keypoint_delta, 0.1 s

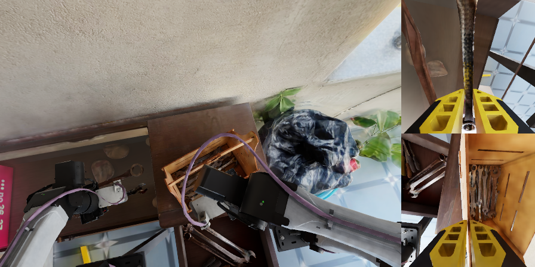R 57 609 35, -18 98 11, -48 -18 86, 4. L -318 736 8, 1 100 1, 36 1 -93, 13. Camera 758, 0 95 31, 100 0 0

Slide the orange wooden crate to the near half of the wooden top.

R503498497501501499506503491 L501499499492500509502501486
